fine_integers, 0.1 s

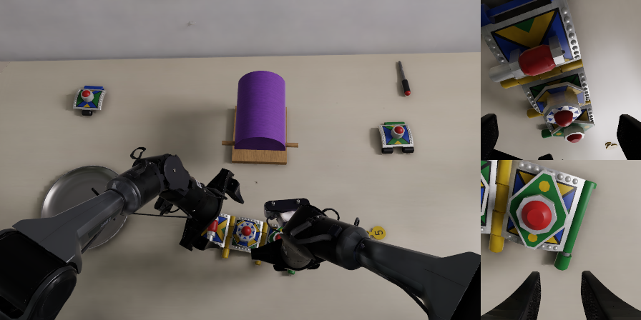R 169 -82 67, -1 0 -100, 5 -100 0, 33. L 243 53 87, -10 -44 -89, 87 -47 13, 95. Camera 10 -1 872, 43 3 -90, 1 -100 -3
16913,-8182,6745,31386,806,-87,3253,24316,5295,8749,23908,13871,-4420,9508

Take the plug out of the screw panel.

16234,-8361,6260,31388,-1007,-83,3178,23938,4469,7652,22845,15571,-5092,9611
